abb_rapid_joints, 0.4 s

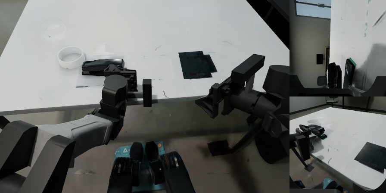R joints 9 96 71 -2 -36 -15, 450 -87 79, 62 69 -37, 74 -67 -2, 66. L joints -12 111 59 40 -15 82, 538 222 42, 98 6 -20, -19 -9 -98, 50. Camera 100 67 521, 59 5 -80, 13 -99 3
T_ROB_R: MoveAbsJ [8.7,96.1,71.1,-2.3,-35.9,-15.4], vmax, fine, tool0;
T_ROB_R: g_MoveTo 65.7;
T_ROB_L: MoveAbsJ [-12.4,110.7,58.8,39.9,-15.3,82.3], vmax, fine, tool0;
T_ROB_L: g_MoveTo 50.4;

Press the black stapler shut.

T_ROB_R: MoveAbsJ [8.7,96.2,71.5,-1.4,-35.9,-15.4], vmax, fine, tool0;
T_ROB_R: g_MoveTo 66.3;
T_ROB_L: MoveAbsJ [-20.3,98.3,54.1,37.4,-27.4,80.2], vmax, fine, tool0;
T_ROB_L: g_MoveTo 52.3;
